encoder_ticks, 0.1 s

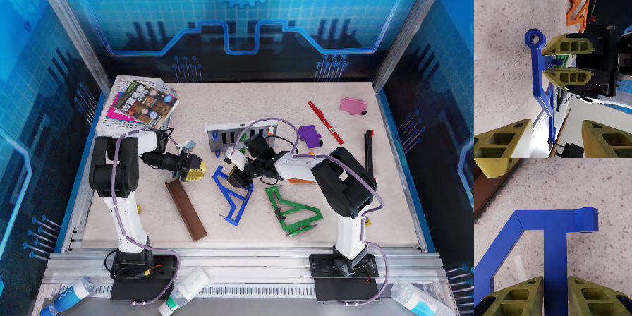R joints 39 111 60 -3 -30 -13, 289 42 48, 7 71 -70, 90 -35 -27, 15. L joints -2 116 66 -58 69 10, 290 137 94, -16 -92 -35, 12 -37 92, 35. Camera -151 12 970, 49 1 -87, 0 -100 -1
2497,3315,2729,2020,1708,1901,15,2027,3368,2799,1387,2828,2158,35

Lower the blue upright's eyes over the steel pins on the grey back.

2490,3295,2734,2032,1691,1897,0,2027,3365,2800,1369,2829,2164,34
